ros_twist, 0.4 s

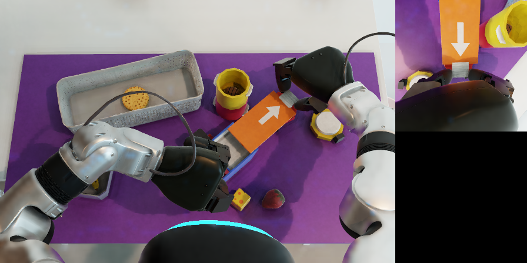R 406 -115 66, -4 33 -94, 68 70 22, 24, tips -30 68 135, -29 99 126, -56 41 57. L 240 22 108, 46 -23 -86, -58 -81 -9, 35, tips 3 62 132, 6 105 135, 44 42 57. Camera 13 6 855, 37 4 -93, 8 -100 -1

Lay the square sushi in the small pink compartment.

right_twist: {linear: {x: 0.000, y: 0.000, z: 0.000}, angular: {x: 0.00, y: 0.00, z: 0.00}}
right_gripper: {position: 0.000}
right_thumb: {thumb_x: 0.000, thumb_y: 0.000, thumb_z: 0.000}
right_index: {index_x: 0.000, index_y: 0.000, index_z: 0.000}
right_middle: {middle_x: 0.000, middle_y: 0.000, middle_z: 0.000}
left_twist: {linear: {x: 0.022, y: 0.013, z: -0.005}, angular: {x: 0.00, y: -0.05, z: -0.15}}
left_gripper: {position: 0.000}
left_thumb: {thumb_x: 0.000, thumb_y: 0.000, thumb_z: 0.000}
left_index: {index_x: 0.000, index_y: 0.000, index_z: 0.000}
left_middle: {middle_x: 0.000, middle_y: 0.000, middle_z: 0.000}
